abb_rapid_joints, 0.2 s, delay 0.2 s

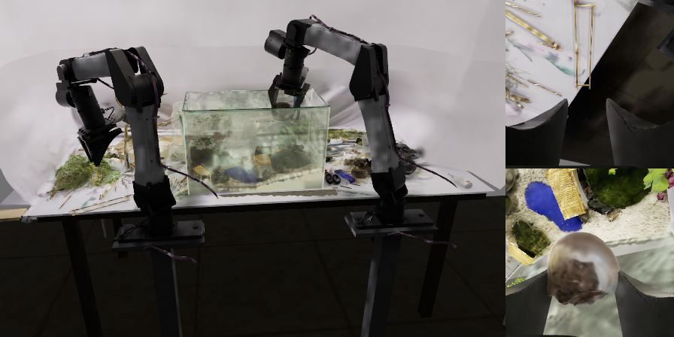R joints 41 110 124 -88 8 63, 286 -53 238, 30 7 -95, -37 -91 -18, 61. L joints 47 91 81 -87 10 106, 171 498 148, 5 -21 -98, -85 -52 7, 42. Camera -911 157 578, 91 -9 -40, -10 -100 0
T_ROB_R: MoveAbsJ [41.0,109.9,124.3,-88.4,8.1,62.9], vmax, fine, tool0;
T_ROB_R: g_MoveTo 61.0;
T_ROB_L: MoveAbsJ [46.9,90.6,80.7,-87.2,10.4,105.9], vmax, fine, tool0;
T_ROB_L: g_MoveTo 42.0;

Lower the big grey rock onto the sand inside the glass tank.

T_ROB_R: MoveAbsJ [45.1,117.3,128.3,-86.2,8.7,68.9], vmax, fine, tool0;
T_ROB_R: g_MoveTo 20.6;
T_ROB_L: g_MoveTo 42.3;
